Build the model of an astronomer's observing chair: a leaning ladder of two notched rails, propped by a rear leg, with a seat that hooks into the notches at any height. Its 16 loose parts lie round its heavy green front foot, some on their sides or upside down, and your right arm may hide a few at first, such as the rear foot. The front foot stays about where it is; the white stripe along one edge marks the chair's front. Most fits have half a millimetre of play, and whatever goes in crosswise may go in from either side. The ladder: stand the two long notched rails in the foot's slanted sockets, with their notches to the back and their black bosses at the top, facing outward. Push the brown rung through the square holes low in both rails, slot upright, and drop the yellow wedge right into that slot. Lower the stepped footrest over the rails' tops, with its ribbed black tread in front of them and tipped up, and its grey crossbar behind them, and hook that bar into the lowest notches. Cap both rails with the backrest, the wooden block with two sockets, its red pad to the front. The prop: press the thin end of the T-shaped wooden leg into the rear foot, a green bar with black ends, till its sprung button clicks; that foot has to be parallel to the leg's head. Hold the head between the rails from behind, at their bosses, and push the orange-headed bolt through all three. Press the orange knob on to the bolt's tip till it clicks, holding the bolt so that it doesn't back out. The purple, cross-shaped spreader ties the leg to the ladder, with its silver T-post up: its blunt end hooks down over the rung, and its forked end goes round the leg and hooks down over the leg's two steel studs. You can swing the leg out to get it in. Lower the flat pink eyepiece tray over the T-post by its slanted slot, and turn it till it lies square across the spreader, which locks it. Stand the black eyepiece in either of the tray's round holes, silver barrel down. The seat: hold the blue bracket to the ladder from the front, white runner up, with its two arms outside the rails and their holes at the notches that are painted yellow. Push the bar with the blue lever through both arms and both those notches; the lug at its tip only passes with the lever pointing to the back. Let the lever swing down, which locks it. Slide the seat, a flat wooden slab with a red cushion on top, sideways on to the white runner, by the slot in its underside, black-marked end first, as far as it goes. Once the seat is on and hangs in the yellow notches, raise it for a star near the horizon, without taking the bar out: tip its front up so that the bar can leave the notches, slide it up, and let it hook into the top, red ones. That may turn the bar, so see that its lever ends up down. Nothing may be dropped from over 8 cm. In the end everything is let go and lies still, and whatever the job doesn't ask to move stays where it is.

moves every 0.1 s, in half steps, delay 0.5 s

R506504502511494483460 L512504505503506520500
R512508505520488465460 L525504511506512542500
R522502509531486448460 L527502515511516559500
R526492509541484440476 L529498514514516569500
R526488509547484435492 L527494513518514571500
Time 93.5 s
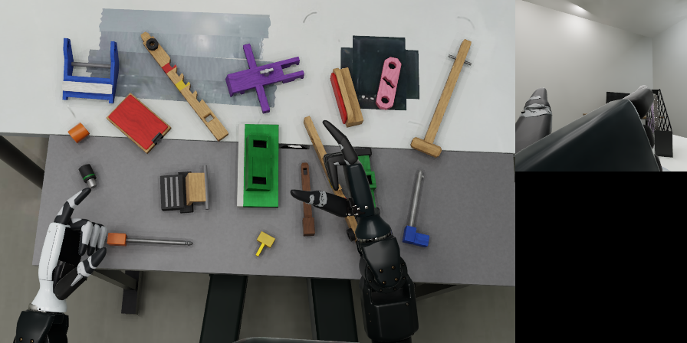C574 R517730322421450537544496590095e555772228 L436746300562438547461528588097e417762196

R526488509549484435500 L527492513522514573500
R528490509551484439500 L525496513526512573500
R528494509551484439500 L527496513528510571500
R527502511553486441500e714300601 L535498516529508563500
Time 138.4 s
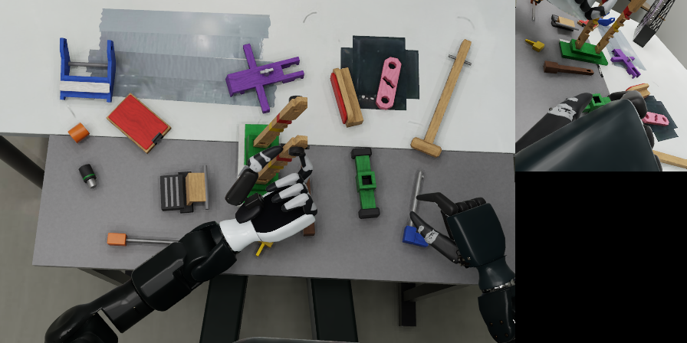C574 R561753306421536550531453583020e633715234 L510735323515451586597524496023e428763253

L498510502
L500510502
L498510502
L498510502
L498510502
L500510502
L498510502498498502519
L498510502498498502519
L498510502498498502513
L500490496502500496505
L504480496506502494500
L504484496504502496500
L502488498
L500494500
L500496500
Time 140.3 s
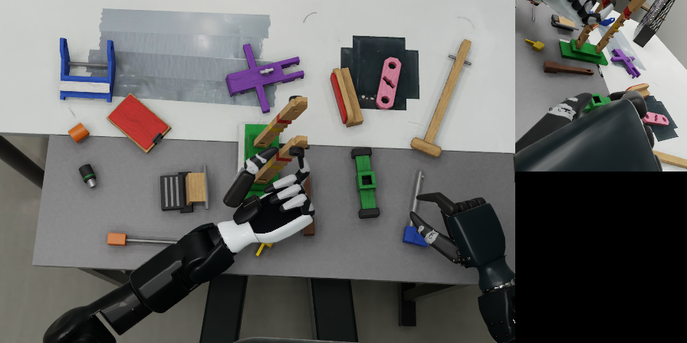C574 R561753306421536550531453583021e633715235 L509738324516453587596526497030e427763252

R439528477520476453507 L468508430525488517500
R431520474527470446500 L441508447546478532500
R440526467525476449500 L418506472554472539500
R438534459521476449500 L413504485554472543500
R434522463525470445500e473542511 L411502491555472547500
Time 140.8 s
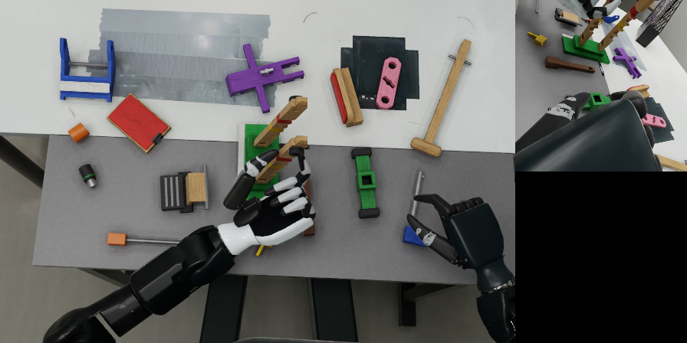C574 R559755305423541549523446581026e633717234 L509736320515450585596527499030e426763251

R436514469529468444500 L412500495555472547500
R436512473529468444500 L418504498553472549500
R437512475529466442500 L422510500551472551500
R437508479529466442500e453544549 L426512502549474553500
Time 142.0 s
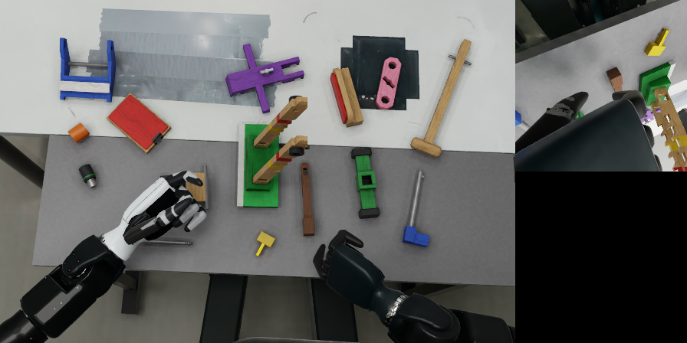C574 R528770291485581557406470517028e614742247 L473737308565426515529543586030e392747237

R497502512504496496500 L468526504537476560500
R496496500 L476530497537480560500
R496498500e494474532 L478532497535482562500
Re492468538 L482530495531484556500
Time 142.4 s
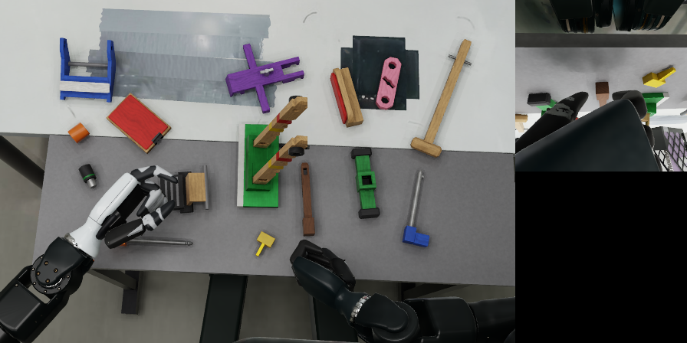C574 R521776293496574567400497498028e604743260 L464743309590457509499518598030e386742232

R498496504 L484526493529486551500
L485526491520488541500
R502502498 L485522491516490533500
R502504498e495480522 L492512492509494518500
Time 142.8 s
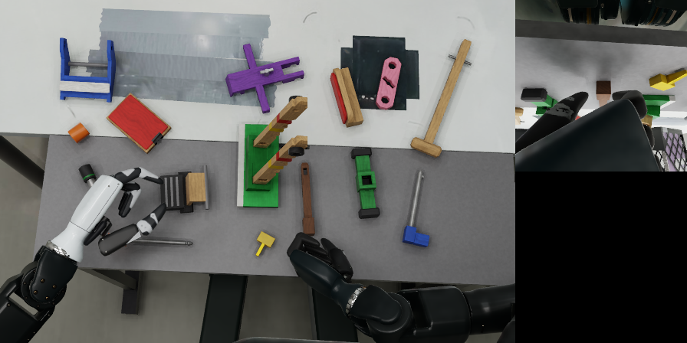C574 R520778295498573569400500496028e603740265 L459749310599498516484484597030e384739227

R502504498e495482520 L498506494e503506490
L498504496
L498504498
hold
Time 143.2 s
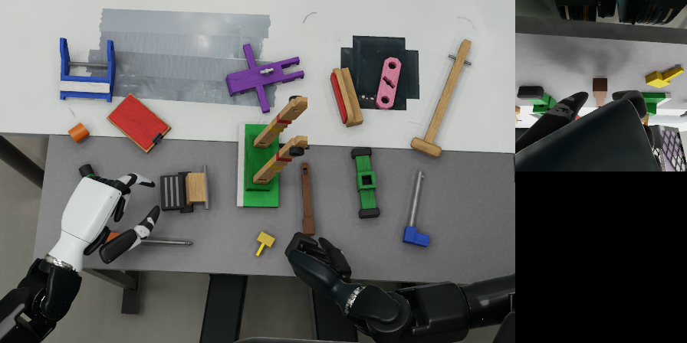C574 R520777296497572569400500495028e602737269 L455754309592528528485459590030e382737225

hold
hold
hold
hold
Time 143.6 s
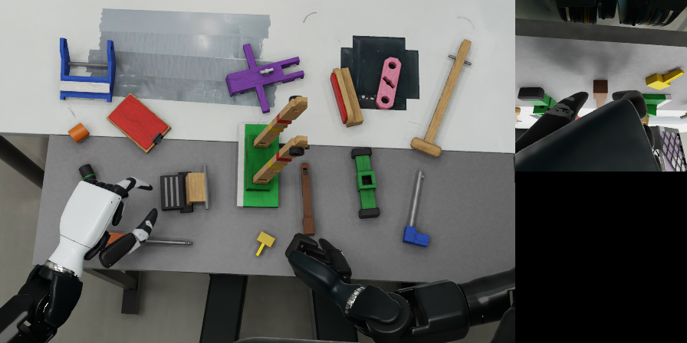C574 R520777296497572569400501495028e601735270 L454755309590532531485456589030e382737224

hold
R500508508
R501516514
R501516516
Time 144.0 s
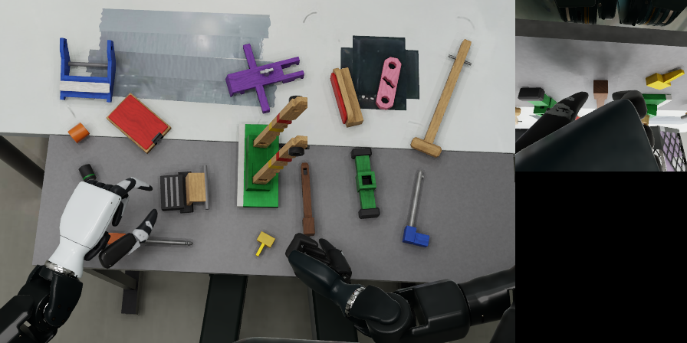C574 R520777296497572569400501495028e601735271 L454755308590532531485457589030e382738223

R501510510
R498508508
R496508508
R497510510
R498506508
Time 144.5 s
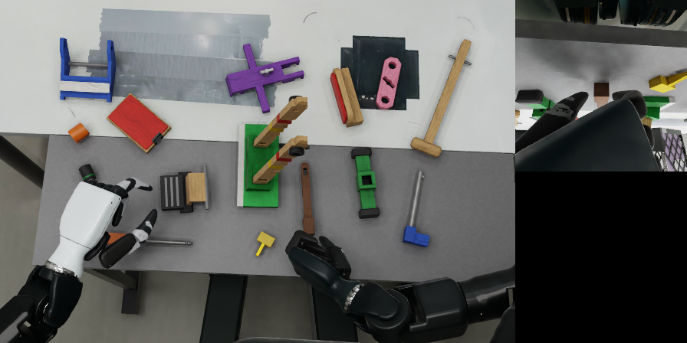C574 R520779297497572569400501496028e601735271 L454755308590532531485457589030e382738223

R498506506
R496504506
R498502504e496496506
hold
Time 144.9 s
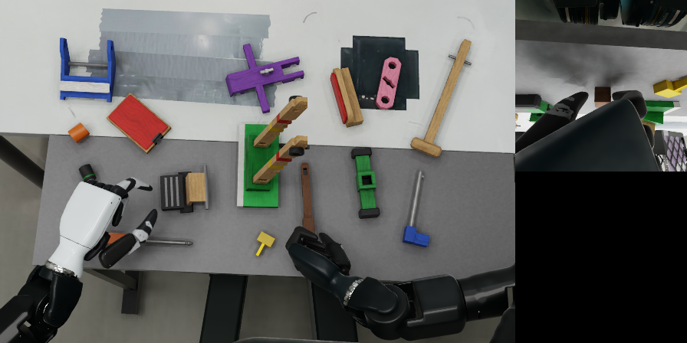C574 R520781299498573569400501496028e601735271 L454755308590532531485457589030e382738223

R496498500
R496498500
hold
hold
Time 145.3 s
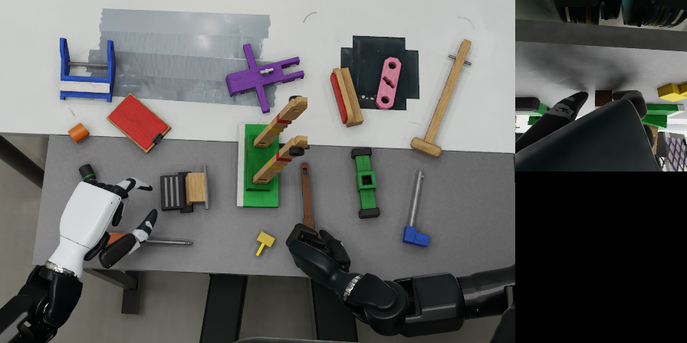C574 R521783300498573569400501496028e601735271 L454755308590532531485457589030e382738223

R498498500500500500468
R498498500500500500468
R498500500500500500487
R498500502500502500487
R500500500500500500487
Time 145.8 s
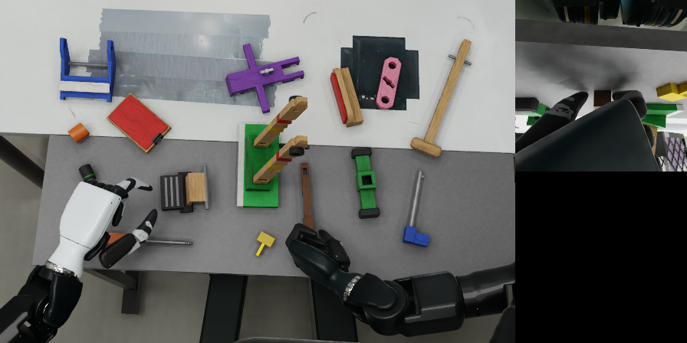C574 R520783300498573569400501496028e601734272 L454755308590532531485457589030e382738223

hold
hold
hold
R500464500500500502490
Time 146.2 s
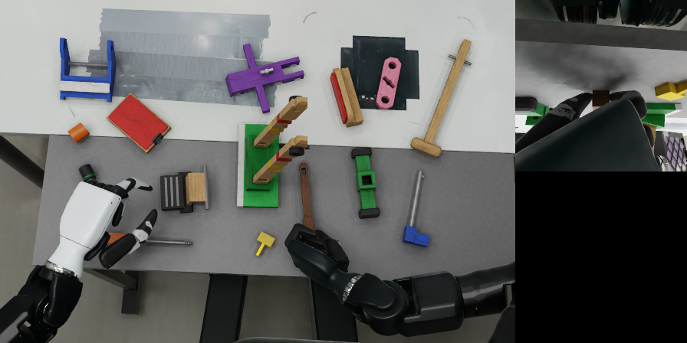C574 R520783300497573569400501496019e601734272 L454755308590532531485457589030e382738223

R500428500
R464424470505502526490
R429440438508506546490
R417494408496506538490
R413522408491506524490
R423522452493504514490
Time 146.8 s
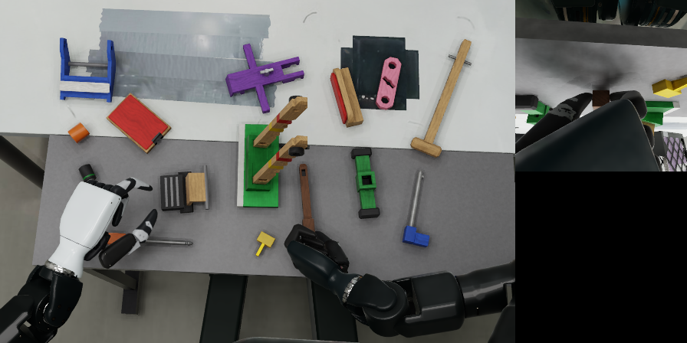C574 R520779299497574568400500496019e600735272 L454755308590532531485457589030e382738223

R433516490495502510490e445550475
R464504508e471526484
R488502501
R496502496
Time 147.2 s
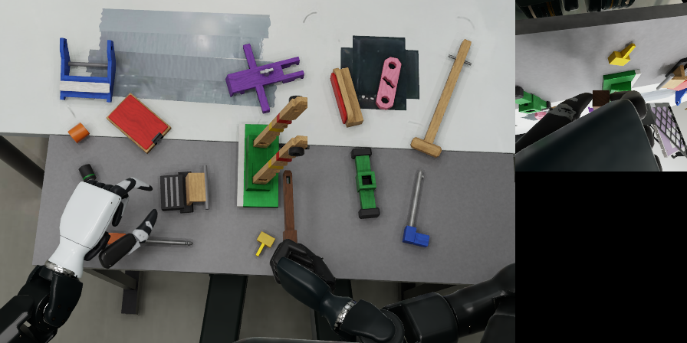C574 R509769291485567573402479500019e595743268 L454755308590532531485457589030e382738223

hold
hold
hold
hold
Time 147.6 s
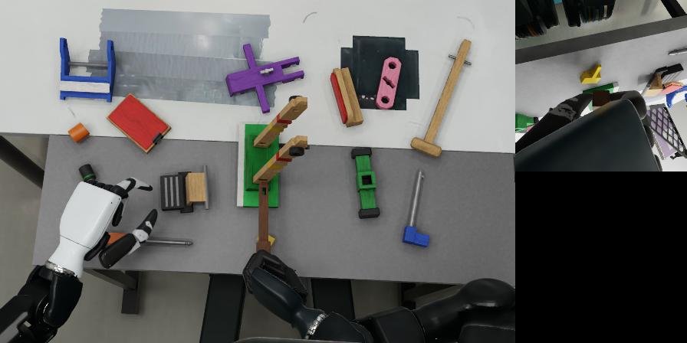C574 R499772288483568572404474503019e586752263 L454755308590532531485457589030e382738223

hold
R500500500
R502500504
R502500508
R502502508e502504494
R502500506e502506492
R504502502
R504504500
hold
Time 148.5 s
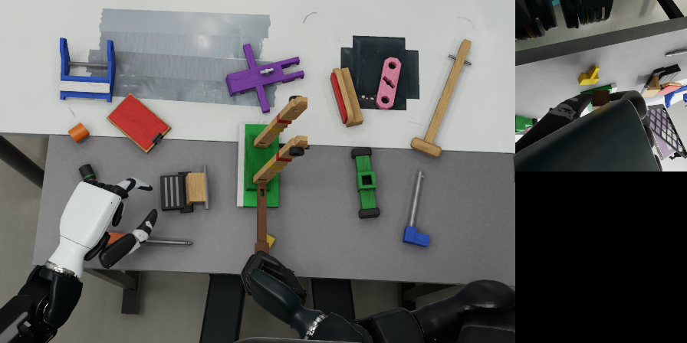C574 R499772288482568571404473502019e586753263 L454755308590532531485457589030e382738223

hold
hold
hold
hold
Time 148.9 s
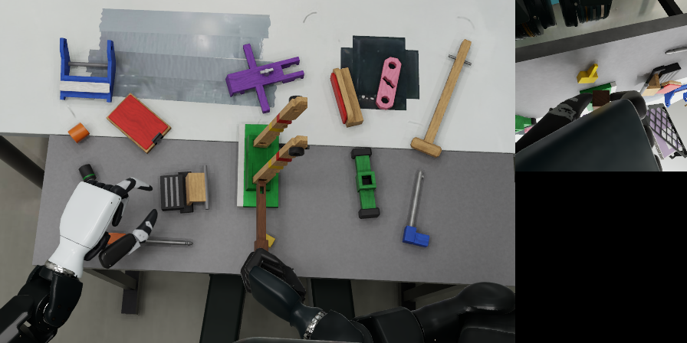C574 R499772289482568572404473502019e586753262 L454755308590532531485457589030e382738223

hold
R500502496500502500490
R500504492
R500500498502502500490
R500496506
R500496506
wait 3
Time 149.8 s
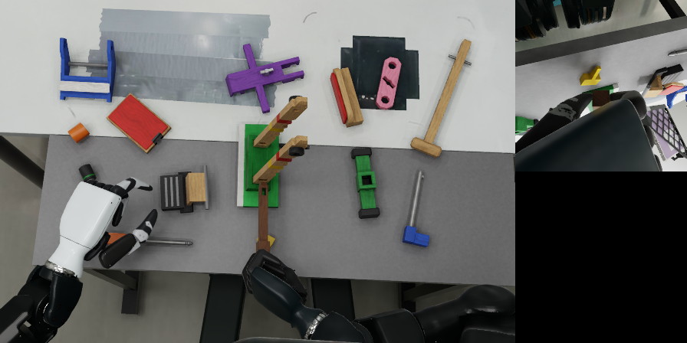C574 R499772288483568571404473503019e586754261 L454755308590532531485457589030e382738223

R498494500
R498490500
R498494502
R498500504
R500502508
R500500508
R501496510
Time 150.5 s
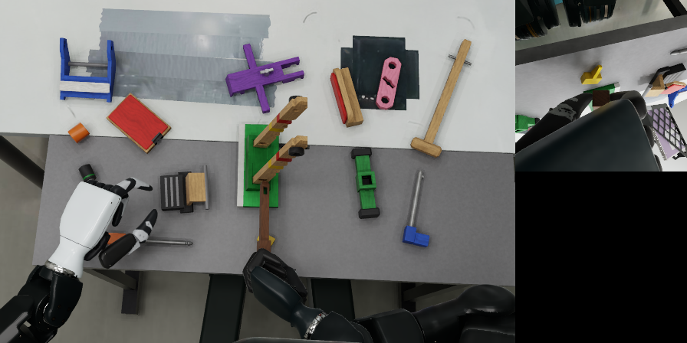C574 R500772289484568572404474504019e586754261 L454755308590532531485457589030e382738223

R501498510
R501498510
R503500510500502502490
R501500512e502502496
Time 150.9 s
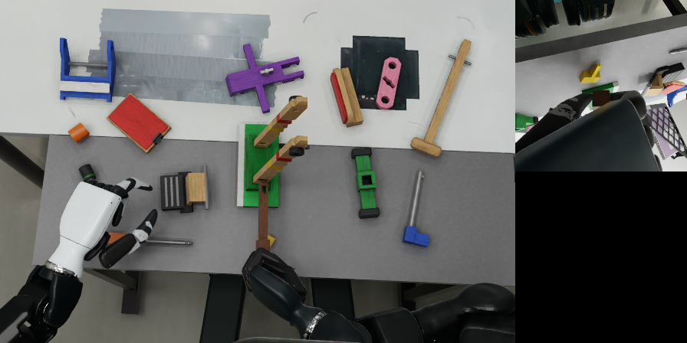C574 R499772289484567572404474503019e586753262 L454755308590532531485457589030e382738223

R499500514
R501500510
hold
hold
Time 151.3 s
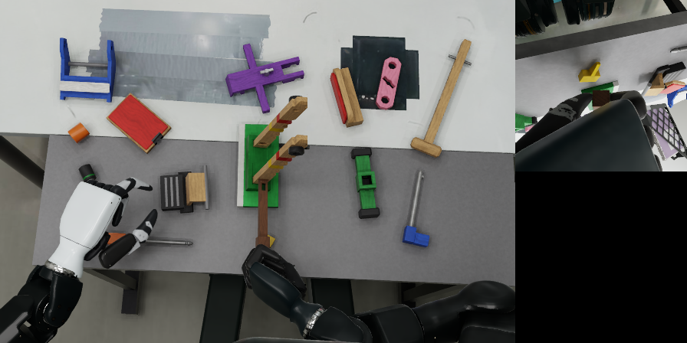C574 R499772291484568572404474503019e586753263 L454755308590532531485457589030e382738223

hold
R501498520
R502498538
R503498550
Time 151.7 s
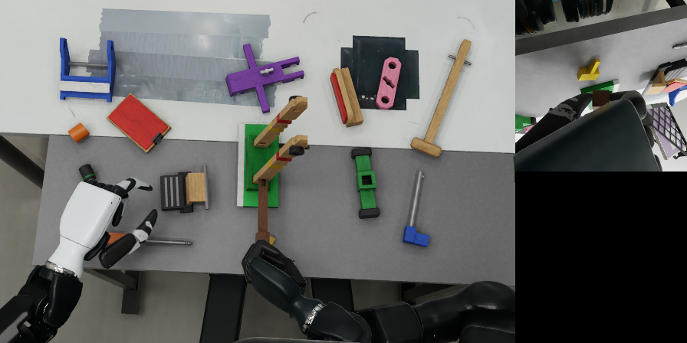C574 R499772292484567572404473504019e586753263 L454755308590532531485457589030e382738223

R503496548
R502494532
R503494528
R501496528
R502496530
